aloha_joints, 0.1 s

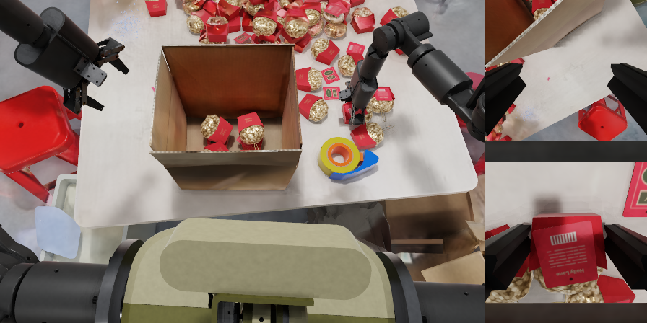R joints -7 88 -9 -26 91 80 -71, 561 -281 27, 3 -6 -100, 99 10 2, 66. L joints -37 55 -6 -98 -118 100 52, 389 306 390, 19 -12 -97, -83 51 -23, 76. Camera 22 10 978, 35 4 -94, 5 -100 -2
[-0.647, 0.963, -0.111, -1.711, -2.051, 1.750, 0.909, 0.97, -0.129, 1.543, -0.160, -0.453, 1.593, 1.388, -1.231, 0.85]

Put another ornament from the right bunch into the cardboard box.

[-0.647, 0.963, -0.111, -1.711, -2.051, 1.750, 0.909, 1.00, -0.116, 1.481, -0.131, -0.491, 1.641, 1.388, -1.268, 0.72]
